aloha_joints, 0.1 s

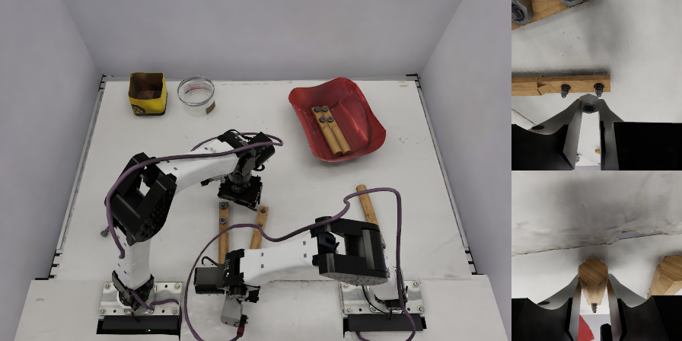R joints 87 117 72 -48 16 -74, 91 27 21, 25 -7 -97, 23 97 -1, 27. L joints -45 111 81 -59 1 -113, 238 20 68, -1 0 -100, 95 -31 -1, 19. Camera -164 18 978, 49 0 -87, -1 -100 0
[-0.783, 1.940, 1.406, -1.028, 0.021, -1.979, 0.20, 1.522, 2.048, 1.252, -0.831, 0.276, -1.295, 0.29]

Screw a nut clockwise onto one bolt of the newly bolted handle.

[-0.818, 1.997, 1.515, -1.082, 0.016, -2.000, 0.00, 1.521, 2.046, 1.241, -0.823, 0.273, -1.297, 0.00]
